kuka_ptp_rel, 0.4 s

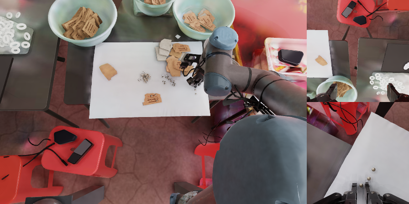R joints 78 -72 119 -136 -90 -39, 513 -278 29, -1 0 -100, -46 89 0, 16. L joints 73 -126 113 -102 -81 -15, 374 373 418, 45 2 -89, -2 100 1, 87. Camera 178 -44 768, 32 -5 -95, -3 -100 4

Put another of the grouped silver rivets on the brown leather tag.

R: PTP_REL {A1 -0.08, A2 0.23, A3 0.22, A4 -0.44, A5 0.00, A6 -0.08}
R: GRIP(15.8)
